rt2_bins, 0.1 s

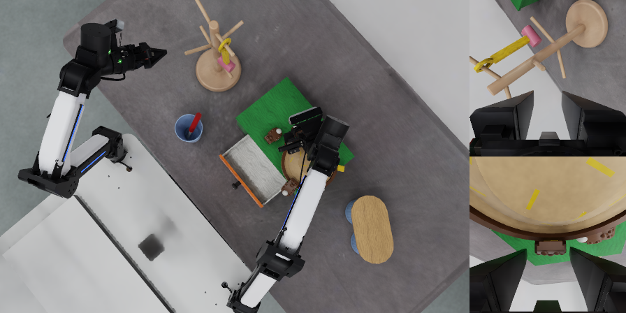R 447 -38 155, 18 47 -86, -93 37 1, 54. L 278 342 290, 79 -17 -59, -40 58 -71, 34. Camera 176 -70 1286, 7 9 -99, 75 -66 0

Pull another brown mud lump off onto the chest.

0 128 128 126 128 128 128 98 128 128 128 128 128 128 154
